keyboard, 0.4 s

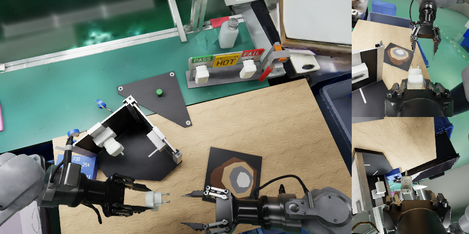R 18 582 -56, -94 35 0, -10 -26 -96, 59. L -67 601 -35, 77 62 -15, 5 -29 -96, 39. Camera 768, 0 96 29, 100 0 0

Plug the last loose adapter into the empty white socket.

R> d31 r53 w7 i6 e3 j1 L> a22 f15 w37 i4 q13 j7 x39
